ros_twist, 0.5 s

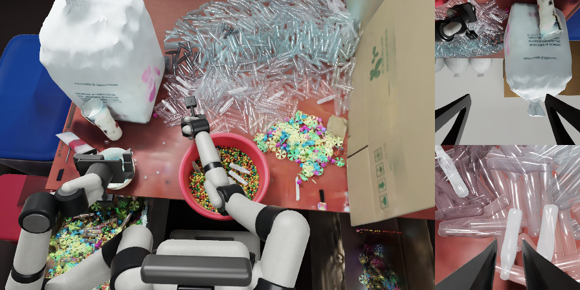R 576 100 47, 52 19 -83, 27 -96 -6, 30. L 279 257 447, 80 4 -60, -4 100 2, 89. Camera 5 -41 1182, 38 3 -92, 4 -100 -1

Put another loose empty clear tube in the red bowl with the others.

right_twist: {linear: {x: 0.002, y: 0.008, z: 0.012}, angular: {x: 0.00, y: 0.00, z: 0.00}}
right_gripper: {position: 0.030}
left_twist: {linear: {x: 0.000, y: 0.000, z: 0.000}, angular: {x: 0.00, y: 0.00, z: 0.00}}
left_gripper: {position: 0.089}
